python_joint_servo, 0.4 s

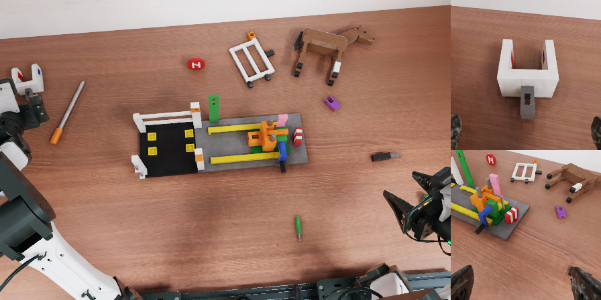R joints -66 61 43 -79 -64 -97, 191 -302 219, 80 41 -44, 46 -89 0, 69. L joints 34 129 77 20 22 13, 511 527 69, 85 13 -50, 16 -99 1, 88. Camera 49 61 910, 33 -4 -94, -8 -100 1
right.servo_j([-1.158, 1.071, 0.759, -1.377, -1.120, -1.691])
right.gripper.move(0.069)
left.servo_j([0.601, 2.251, 1.340, 0.348, 0.386, 0.229])
left.gripper.move(0.088)

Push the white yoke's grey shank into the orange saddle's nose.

left.servo_j([0.587, 2.285, 1.381, 0.347, 0.377, 0.224])
